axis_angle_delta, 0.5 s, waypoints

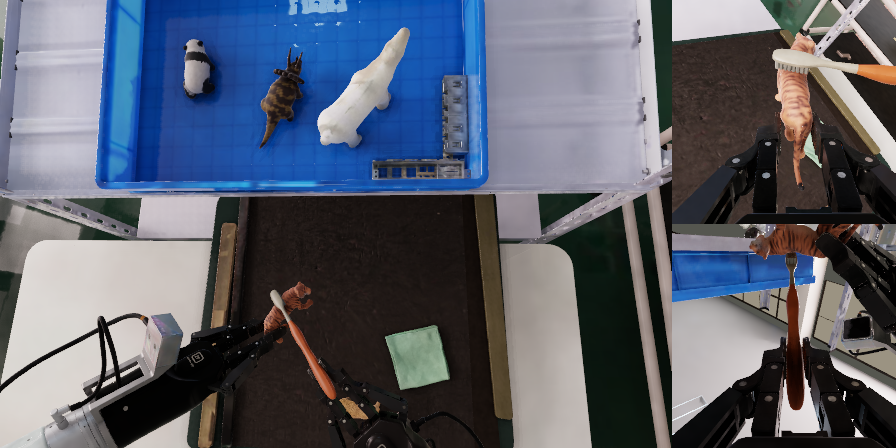R 386 81 335, 71 70 9, -69 71 -14, 13. L 434 166 257, 53 -70 -48, -52 -72 47, 23. Camera 446 8 895, 23 11 -97, 7 -99 -10

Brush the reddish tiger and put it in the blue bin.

right position: -1.8 0.6 -0.6; rotation: -0.98 0.22 0.02 0.2; gripper: 0.0
left position: 0.0 0.0 0.0; gripper: 0.0
